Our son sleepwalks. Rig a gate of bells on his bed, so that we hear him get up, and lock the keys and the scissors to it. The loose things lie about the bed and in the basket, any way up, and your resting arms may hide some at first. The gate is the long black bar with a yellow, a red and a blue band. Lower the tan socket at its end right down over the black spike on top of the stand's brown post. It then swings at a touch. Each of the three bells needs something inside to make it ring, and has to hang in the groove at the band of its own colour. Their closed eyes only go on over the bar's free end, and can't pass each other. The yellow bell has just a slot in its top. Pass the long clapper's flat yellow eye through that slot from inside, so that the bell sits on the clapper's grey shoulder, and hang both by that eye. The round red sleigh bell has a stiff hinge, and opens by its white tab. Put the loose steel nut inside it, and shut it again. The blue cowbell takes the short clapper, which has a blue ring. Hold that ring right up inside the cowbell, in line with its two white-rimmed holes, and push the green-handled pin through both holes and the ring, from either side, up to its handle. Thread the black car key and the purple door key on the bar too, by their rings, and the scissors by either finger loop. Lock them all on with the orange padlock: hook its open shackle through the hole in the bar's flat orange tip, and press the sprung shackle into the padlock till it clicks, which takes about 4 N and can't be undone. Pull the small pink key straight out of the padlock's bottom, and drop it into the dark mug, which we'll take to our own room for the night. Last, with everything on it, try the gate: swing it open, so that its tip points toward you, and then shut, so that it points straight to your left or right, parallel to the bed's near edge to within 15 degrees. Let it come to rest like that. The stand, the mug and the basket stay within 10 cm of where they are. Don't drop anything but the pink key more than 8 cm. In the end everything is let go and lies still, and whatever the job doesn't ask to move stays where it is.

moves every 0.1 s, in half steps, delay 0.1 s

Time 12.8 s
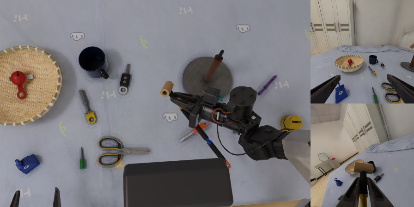C576 R517695303414524545551548571015 L429701240493529595600499508094

R536458534483526521490
R536462534485526523490
R536464534485526523490
R534470532485526521490
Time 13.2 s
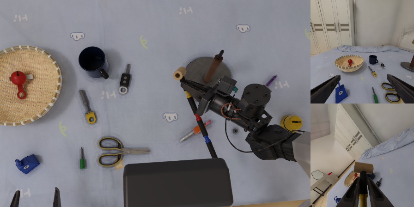C576 R523688310420518557554565554015 L429701240493529595600499508094

R532472530485528521490
R532474528485528521490
R530478526485528521490
R533480524485528521490
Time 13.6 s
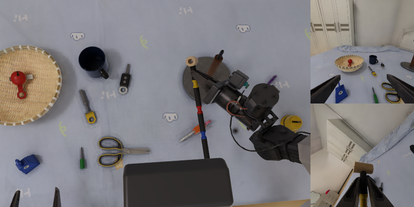C576 R529684315431516570552579533015 L429701240493529595600499508094

R531482522485528521490
R531482522485528521490
R531484522487528521490
R531484520489526523490
